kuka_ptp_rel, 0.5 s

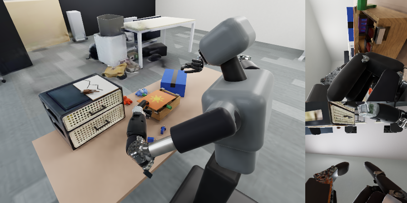R joints -41 -80 20 -127 95 -10 -47, 288 -106 312, 43 90 -6, -90 43 3, 27, tips 23 24 160, 9 60 150, -2 34 79, -16 33 80, -26 24 71. L joints -60 40 -51 -84 145 27 37, 422 30 107, 24 -96 -15, -1 15 -99, 4, tips -24 36 157, -10 48 144, 2 34 81, 17 33 81, 27 23 72. Camera -56 613 679, 49 -64 -59, -80 -61 0

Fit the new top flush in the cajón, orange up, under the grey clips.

R: GRIP(34.0)
L: PTP_REL {A1 2.17, A2 -1.49, A3 2.29, A4 0.50, A5 -3.17, A6 1.54, A7 0.06}
L: GRIP(0.0)
